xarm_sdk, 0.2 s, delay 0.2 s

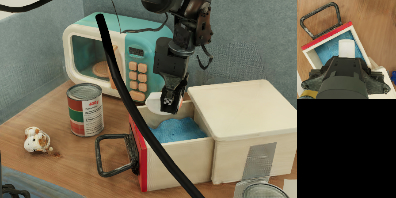R 316 -43 114, -2 12 -99, 97 26 1, 27. Camera -130 -258 418, 74 43 -52, 50 -86 0
arm.set_servo_cartesian([316.0, -42.7, 114.4, 179.3, -7.2, 105.2])
arm.set_gripper_position(449)

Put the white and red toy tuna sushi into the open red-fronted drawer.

arm.set_servo_cartesian([307.6, -52.3, 90.5, 179.1, -5.6, 106.3])
arm.set_gripper_position(0)
